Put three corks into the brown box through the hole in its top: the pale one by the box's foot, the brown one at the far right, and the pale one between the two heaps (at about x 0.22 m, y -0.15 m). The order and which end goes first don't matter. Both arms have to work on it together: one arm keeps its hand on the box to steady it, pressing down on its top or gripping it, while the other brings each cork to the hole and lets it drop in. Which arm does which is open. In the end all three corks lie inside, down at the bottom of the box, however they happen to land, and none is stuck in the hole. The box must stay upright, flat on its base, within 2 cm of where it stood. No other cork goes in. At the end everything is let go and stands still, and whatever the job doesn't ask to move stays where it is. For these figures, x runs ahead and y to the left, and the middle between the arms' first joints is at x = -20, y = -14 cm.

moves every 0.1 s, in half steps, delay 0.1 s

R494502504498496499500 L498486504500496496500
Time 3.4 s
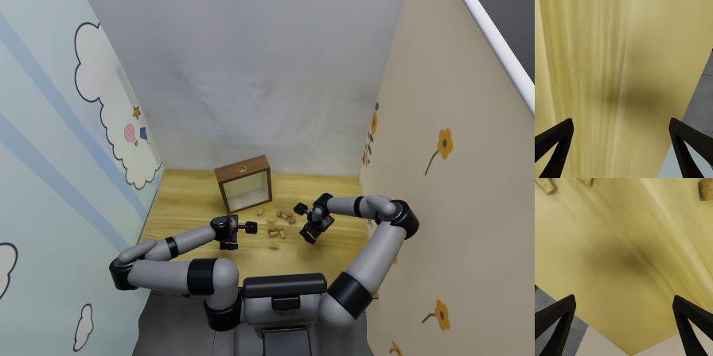C558 R546784363497600499570503572089e580670327 L462783358502600499504499400089e407695303

R489504504496494498500 L499472511502494492500
R473504514495486496493 L497440521502488486482
R465510517493480492493 L497416525503484479482e502438463
R447514523492472489488 L490390540508478475474e506422452
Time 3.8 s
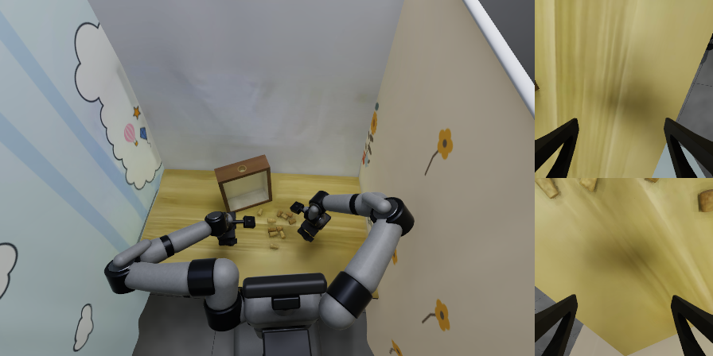C558 R542784366500600498563502577082e575671331 L463773360513599499512497401070e407690299

R437516525490468489492 L480374550511472472483
R426518529491462487486 L476366555514470471474
R423520532490460484491 L480372546511472472483
R420520532491458482486 L483388558513472473477
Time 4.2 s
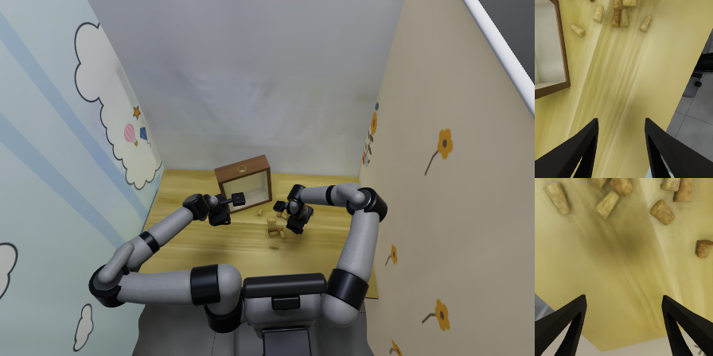C558 R528786374511599494542501591064e560676340 L460747368533594508531498405033e408678290

R417520533493458483491 L486396571517472470486
R419520530494460484486 L489422592519470469484
R421520531497462483491 L490440608519468469492
R430522526497466483490 L498466619518472471493
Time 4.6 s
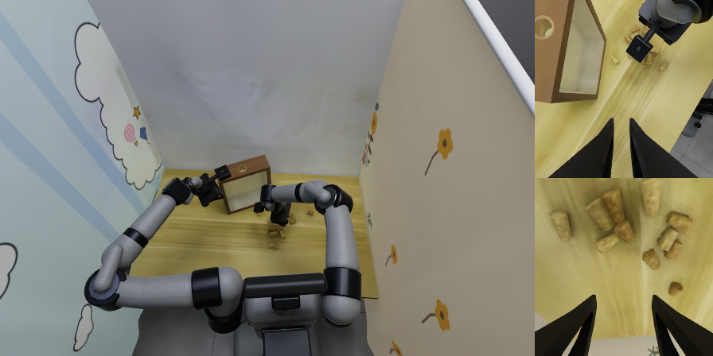C558 R512789383524597497514499599045e541682344 L457730386548583529551500414010e408676291

R438526523498470486495 L505486618517476473500
R449528518498478490495 L509514602512482479493
R455528516499482493500 L509530587509490486500
R469526509498488495500 L512542563506496492500
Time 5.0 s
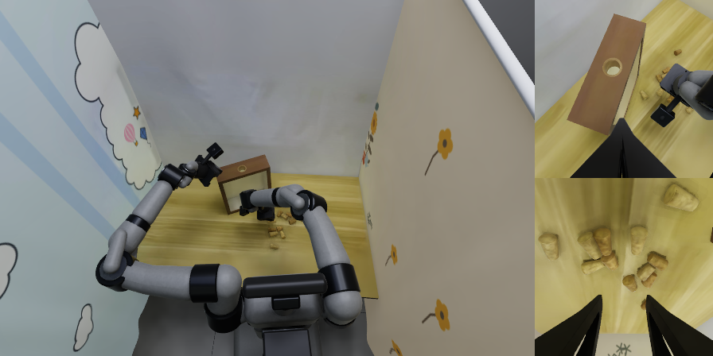C558 R502793388533594502497498600039e528688344 L457730406554572543562500422000e408683302

R477522502496492498500 L508548548e510530543
R485516499 L505536531e508518529
R495512502 L503520521
R498508499 L505498518
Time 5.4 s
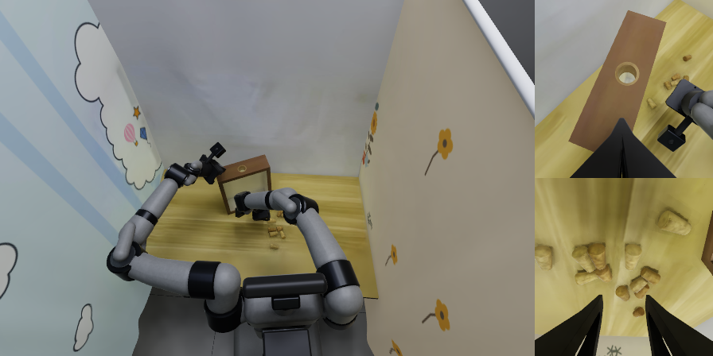C558 R499796389533594503494499600039e524691344 L458738412555572543562499422000e409688308

R501506498 L501496512
R501504498 L498498508
R501504498 L498498508
R501504498 L498498508
R501504498 L499498506
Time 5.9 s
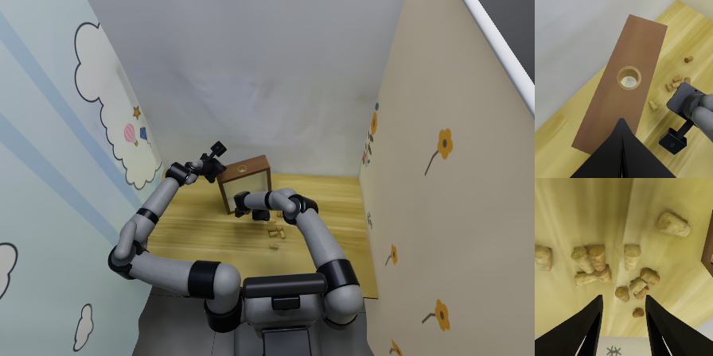C558 R499796389533594502494500600039e523691344 L458738413555571544563500422000e409689309

R501504498 L500498504
hold
hold
hold
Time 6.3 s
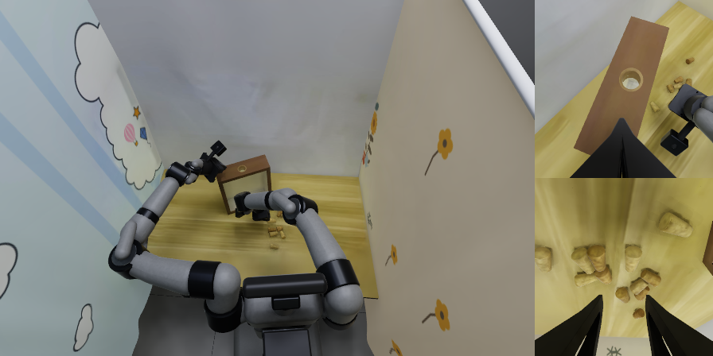C558 R499797389533594502494500600039e523692344 L458738414555571544563500422000e409689309

hold
R500508500 L498508504500500500505
R501514503501502498500 L496516505
R504528506501506498500 L496526505
R503538508500508500500 L495530506
R508550506498508499500 L495532506
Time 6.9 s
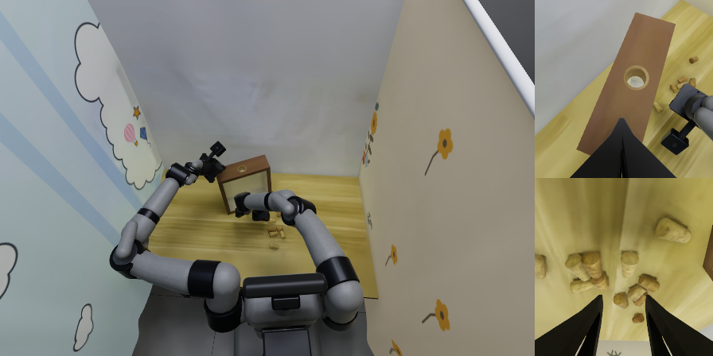C558 R499802391533594502497500600039e522697344 L457741416555571545563501422000e409691310

R511554505498508499500 L497532505
R509552500498506499500 L499530502
R510548498 L501528498
R508536497e511534505 L502524496
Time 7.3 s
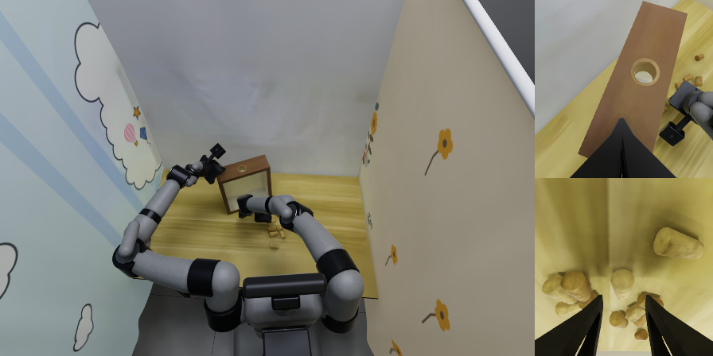C558 R501812392534594500501500600039e522706345 L456747417555570545563501422000e410693311

R506526496e514526507 L500520496
R508516493 L501518494
R512510494 L502518492
R507502499501504498495 L501518489
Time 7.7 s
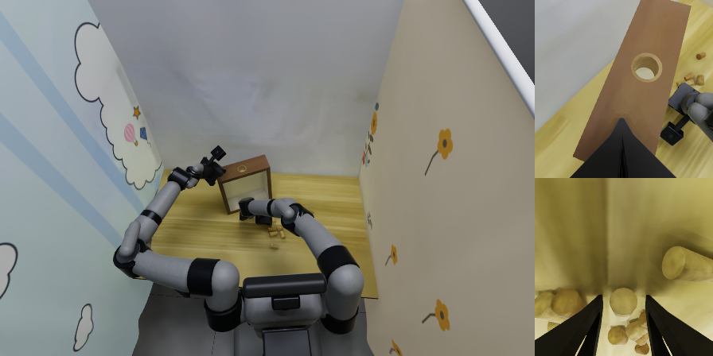C558 R502816392533594499500501600039e523710345 L456748417555570546563501422000e409694312

R504500500503502499495 L502520487
R504498502503502499490 L502520486
R502498501500502500490 L502520486
R502498501500502500490 L504520487494500499500
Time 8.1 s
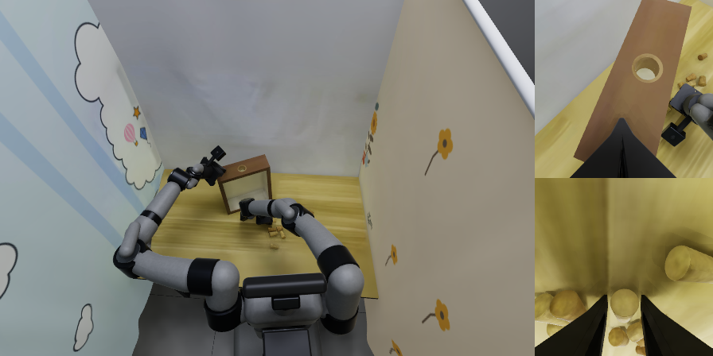C558 R502816392534594500500500600025e523710345 L456748417555569546563502422000e409694311

R502498501500502500490 L502520486493500501500
R502498501500502500490 L504518487
R502498501500500500490 L504518487
R502498501500500500495 L504518487
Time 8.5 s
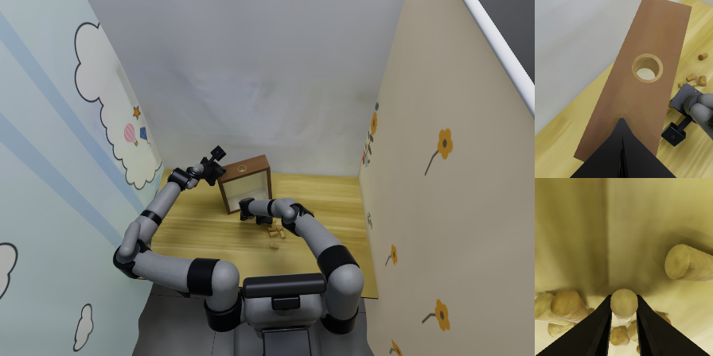C558 R502816392534594500501500600021e523710346 L456748417555569547563502422000e409694311

R500500500500500500495 L502518487
R498500499500500500495 L502518487
R498500499500500500505 L502518487
R496490500 L502518487
R493480501 L500518487
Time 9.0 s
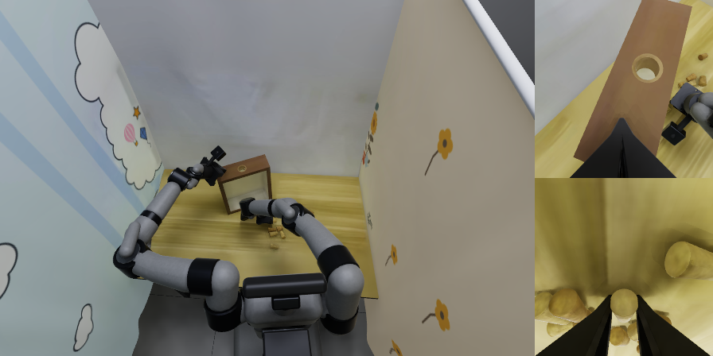C558 R502816392534594500501500600021e524708346 L456748417555569547563502422000e409694311

R486450502500500509500 L500518487
R480428504501500516500 L502518487
R485396522505500531500 L502518487
R485378526505500545500 L502518487
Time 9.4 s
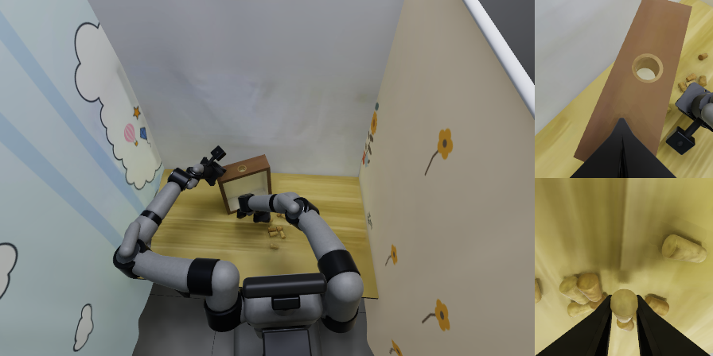C558 R496803390521598498500502600021e531697346 L456748417555569547563502422000e409694311

R493362532505502554500 L502518487
R499360535505502558500 L502518487
R491362533504504562500 L502518487
R484364532504504562500 L502518487
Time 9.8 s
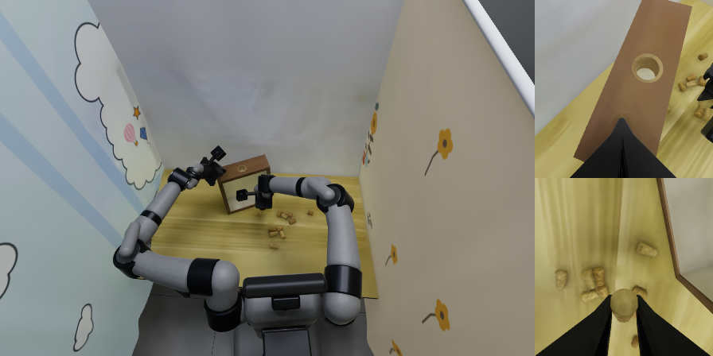C558 R492775395479598500500500600021e551679344 L456748417555569547563502422000e409694311

R474368532503504563500 L502518487
R469372532500504564500 L500518487
R465388541500502564500 L500518487
R460406547500502564500 L502518487
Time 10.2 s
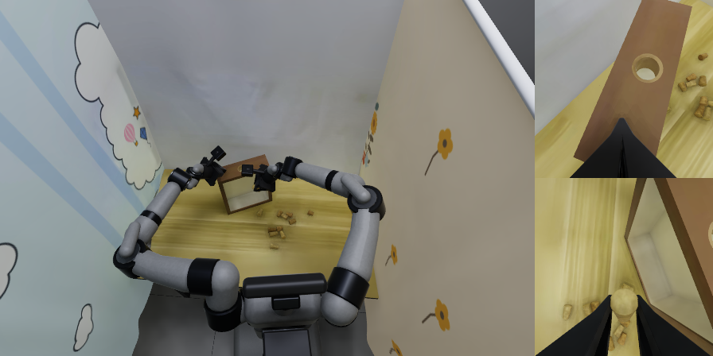C558 R484747402437578503501497600021e567676340 L456748417555569547563502422000e409694311

R456448559497502561500 L502518487
R455472571497502556500 L502518487
R459500567497500543500 L502518487
R458516551497496534500 L502518487
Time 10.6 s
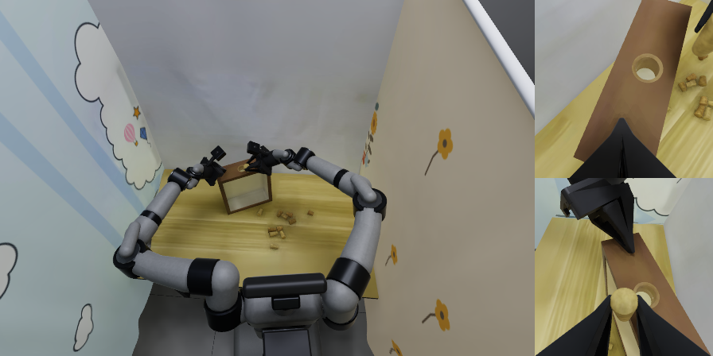C558 R476737417413548504504499600021e569685344 L456748417555569547563502422000e409694311

R468518529498496519500 L500518487
R482520514499498506500 L500518487
R491510505 L502518487
R495498502 L502518487
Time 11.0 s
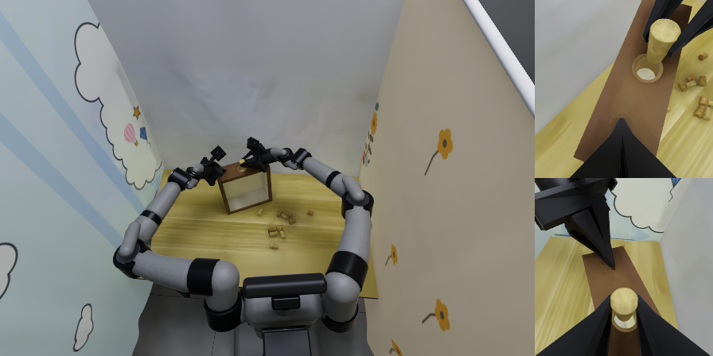C558 R472740422409541503503500600021e565693348 L456748417555569547563502422000e409694311

L502518487
L502518487
L502518487
L502518487
L502518487
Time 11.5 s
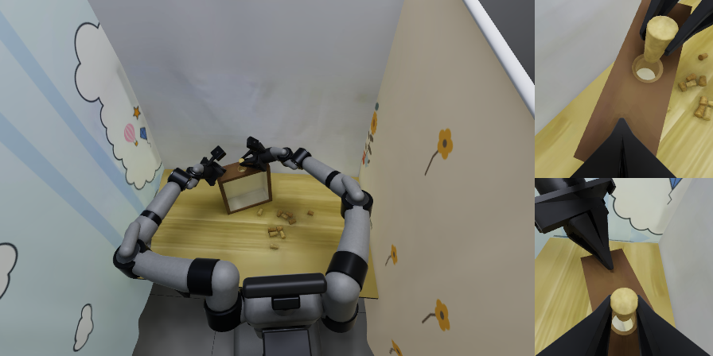C558 R472740422409541503503499600021e565693348 L456748417555569547563502422000e409694311

L502518487
L500518487
L500518487
R497504501 L502518487
R497508501 L502518487
R496514498 L502518487
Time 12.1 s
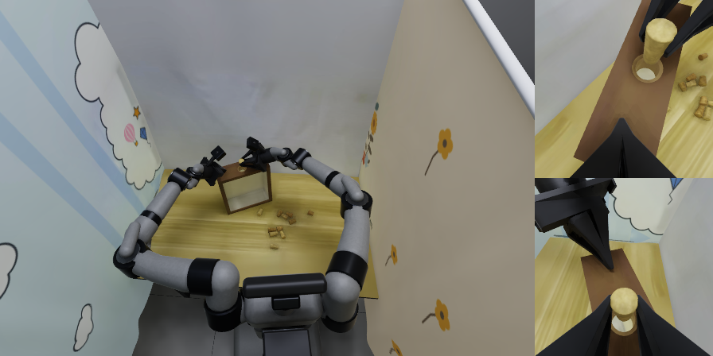C558 R472741422409541503503499600021e564694348 L456748417555569547563502422000e409694311

R498518499 L502518487
R500522500 L502518487
R502524501 L502518487
R500520500 L502518487
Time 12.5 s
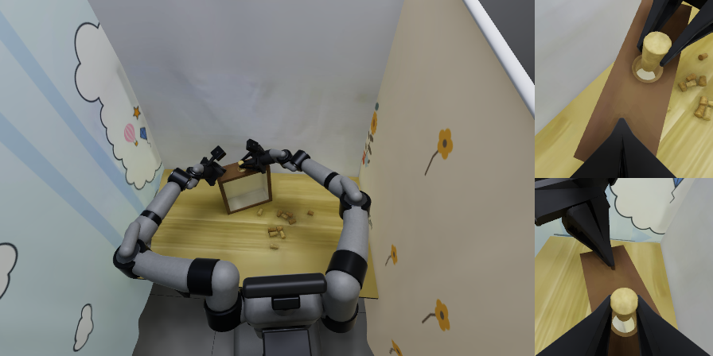C558 R471744421408540502502499600021e564696349 L456748417555569547563502422000e409694311

R499516502 L500518487
R499508502500502500516 L500518487
R501504503500502500516 L502518487
R501502503500502500511 L504518487
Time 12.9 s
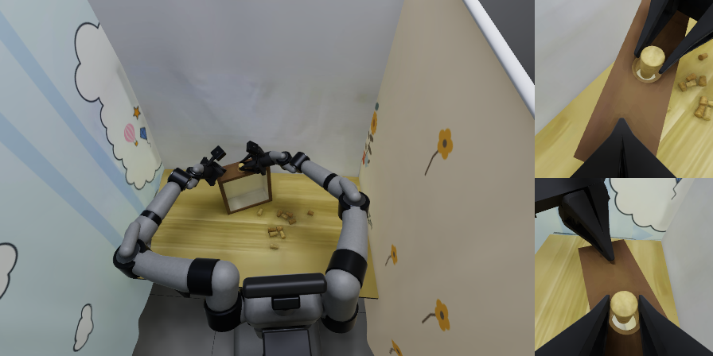C558 R471746421409540502502500600035e564697349 L456748417555569547563502422000e409694311

L502518487
L502518487
L502518487
L502518487
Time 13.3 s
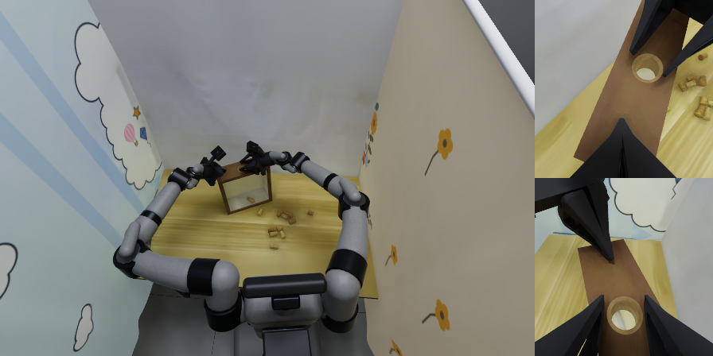C558 R471746421409540502502499600036e564697349 L456748417555569547563502422000e409694311

L502518487
L500518487
L500518487
R504492497 L502518487
R505484494501500498500 L502518487
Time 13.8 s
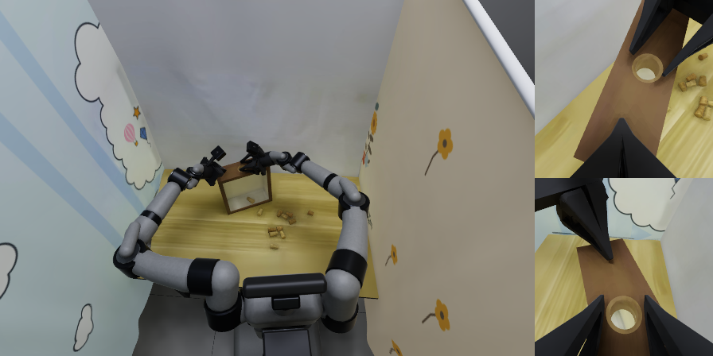C558 R471746421409540503503499600036e564695349 L456748417555569547563502422000e409694311

R519472483500502487500 L502518487
R534462476500504478500 L502518487
R556462467500508462500 L502518487
R575476460500510449500 L502518487
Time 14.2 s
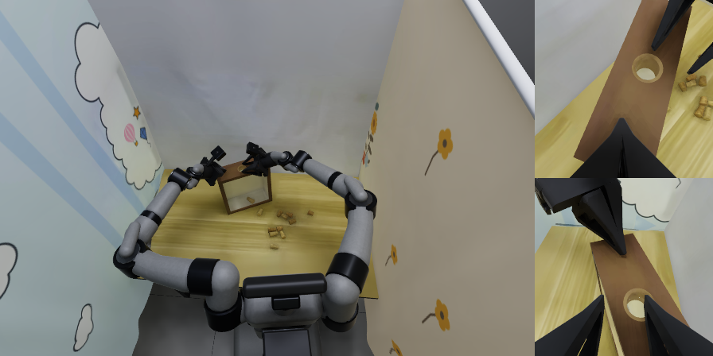C558 R477743415416554504505501600036e568687345 L456748417555569547563502422000e409694311

R587502458498510444500 L502518487
R591520459497510445500 L500518487
R594552457495510446500 L500518487
R597570460495510446500 L502518487
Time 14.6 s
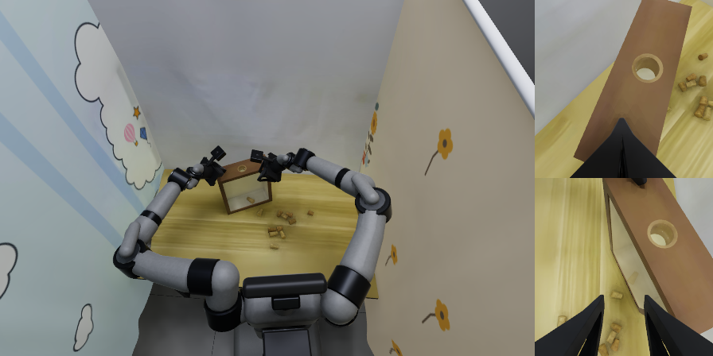C558 R496749406444583506512501599036e570673337 L456748417555569547563502422000e409694311

R598578463495508446500 L502518487
R595578464494508448500 L502518487
R585578467491508449500 L502518487
R586580473490510446500 L502518487
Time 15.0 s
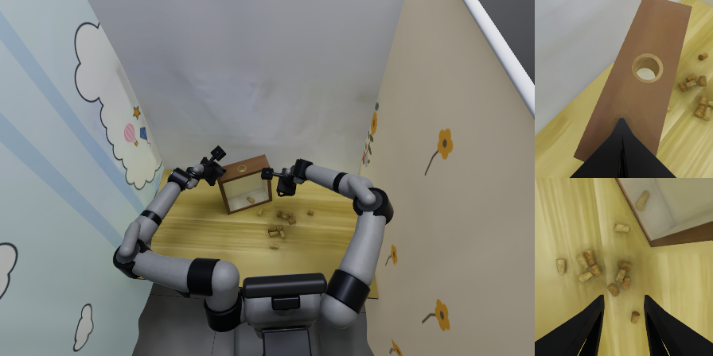C558 R517768398479598503520501598036e566673337 L456748417555569547563502422000e409694311

R585586494489514448500 L500518487
R582594509487518449500 L500518487
R574602516484520455500 L502518487
R560604518482522460500 L502518486
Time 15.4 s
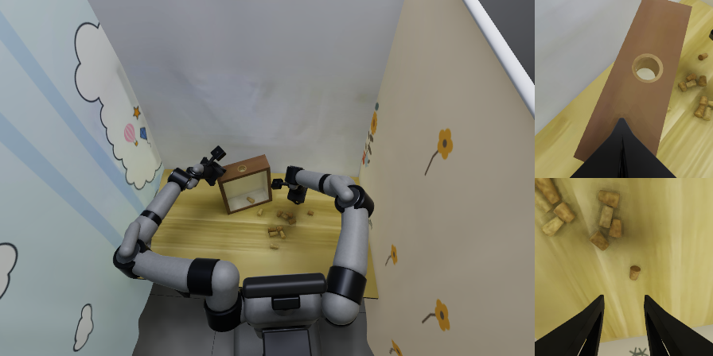C558 R536786401515599496533498594036e556682344 L456748417555569547563502422000e409694311

R543592512485516471500 L502518487
R528582502487510481500 L503518488
R513554495492506489500 L502518486
R507532495495502496500 L500518487
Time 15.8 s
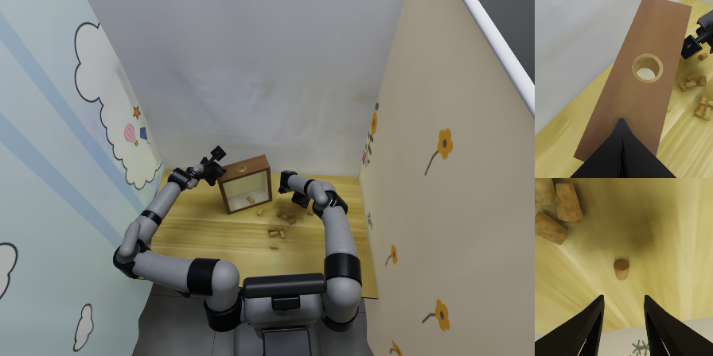C558 R544802404530595487541500591036e546698349 L456748417555569547563502422000e409694311

R503512495 L502518487
L504518487
L502518487
L502518487
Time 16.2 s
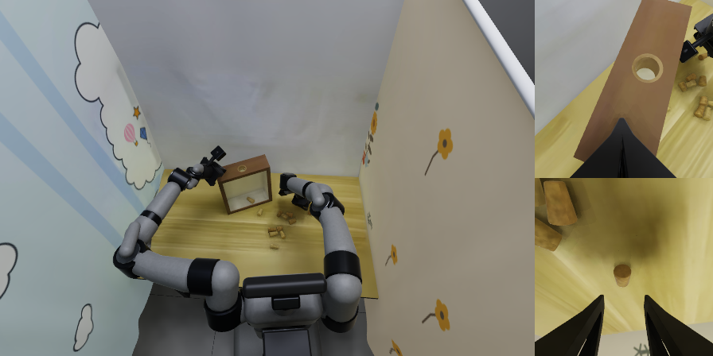C558 R544803403531594486541500591036e545701350 L456748417555569547563502422000e409694311

L502518487
L502518487
L502518487
L502518487
R503504499 L502518487
R506512496 L502518487
R511526492500498500500 L500518487
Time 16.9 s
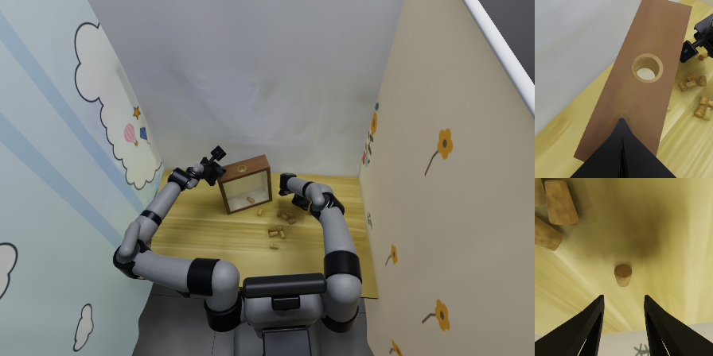C558 R544804403530594486541500591036e545701350 L456748417555569547563502422000e409694311

R519538489 L500518487
R520544490500496500500 L502518487
R518546491 L503518488
R514536494 L502518487
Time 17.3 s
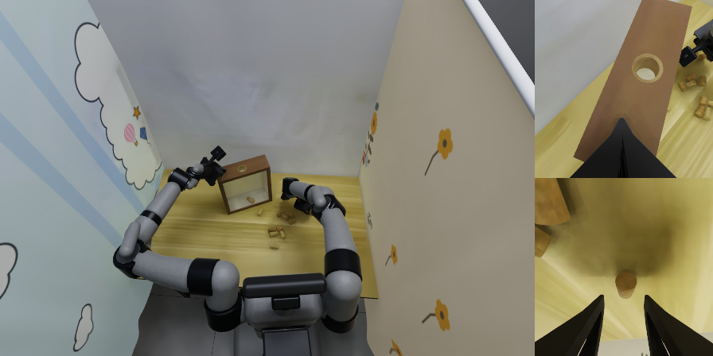C558 R547811401531594486540501592036e546705350 L456748417555569547563502422000e409694311

R512528497 L500518487
R508516502 L500518487
R504510502 L502518487
R499506502502498501495 L502518487
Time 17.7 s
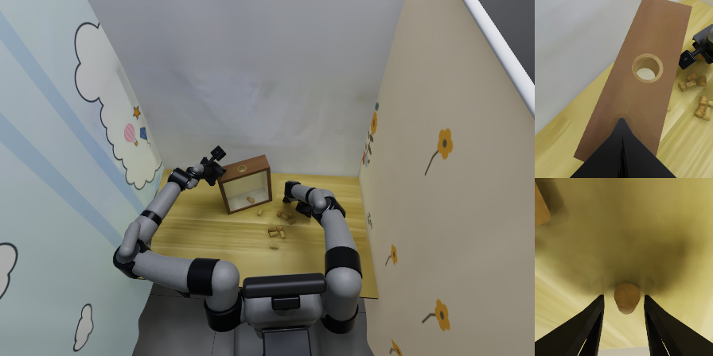C558 R549815400531594485540501592036e547708350 L456748417555569547563502422000e409694311

R501504503502500501495 L502518487
R501504503502500501490 L502518487
R501502503502500501490 L502518487
R501502503502500501490 L502518487
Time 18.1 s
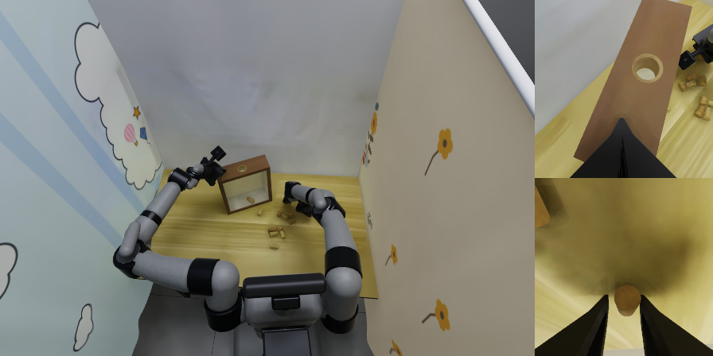C558 R549815400531594486540500592023e547708350 L456748417555569547563502422000e409694311

R499502502500500500490 L502518487
R497502501500500500490 L502518487
R498502499500500500490 L500518487
R496502498500498500495 L500518487
